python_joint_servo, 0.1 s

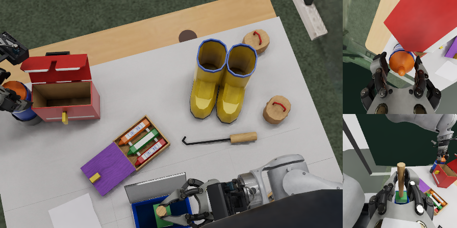R joints -87 -51 52 -111 -72 -43 -13, 235 41 235, 7 100 4, 100 -7 0, 18. L joints 20 -60 -28 -42 37 -47 -53, 579 290 126, 20 -27 -94, -82 -58 -1, 70. Camera 193 38 1048, 26 -7 -96, -28 -96 0
right.servo_j([-1.519, -0.886, 0.907, -1.936, -1.259, -0.746, -0.224])
right.gripper.move(0.018)
left.servo_j([0.355, -1.044, -0.493, -0.728, 0.647, -0.822, -0.927])
left.gripper.move(0.070)

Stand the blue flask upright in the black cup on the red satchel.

right.gripper.move(0.000)
left.servo_j([0.352, -1.052, -0.490, -0.717, 0.655, -0.826, -0.918])
left.gripper.move(0.030)
